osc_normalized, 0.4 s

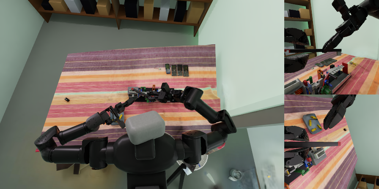R 365 -43 280, 24 79 -57, 89 -41 -19, 16. L 342 50 306, 54 -80 -26, -10 24 -97, 23. Camera 66 0 1286, 30 0 -96, -5 -100 -2

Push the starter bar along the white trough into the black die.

[0.026, 0.038, 0.018, 0.001, 0.005, -0.010, 1.00, 0.000, 0.000, 0.000, 0.000, 0.000, 0.000, 0.48]
